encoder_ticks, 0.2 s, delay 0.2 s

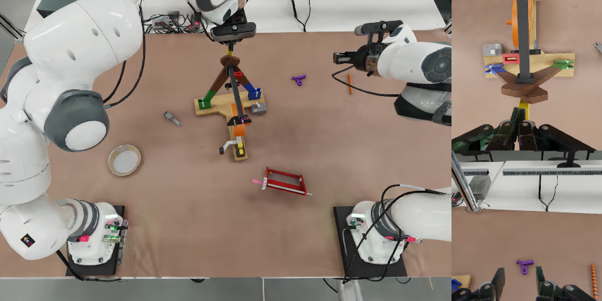R joints 9 -18 -5 -151 -74 183 71, 525 -379 320, 72 13 -68, 16 -99 -2, 38. L joints -45 37 -2 -58 4 100 126, 554 9 338, 9 -2 -100, -17 99 -4, 0. Camera -53 19 934, 35 1 -94, 0 -100 -1
2148,1842,1995,334,1212,4131,2857,38,1541,2470,2027,1390,2094,3191,3487,0

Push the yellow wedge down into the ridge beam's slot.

2148,1842,1995,334,1212,4131,2857,38,1541,2475,2029,1350,2093,3224,3482,0
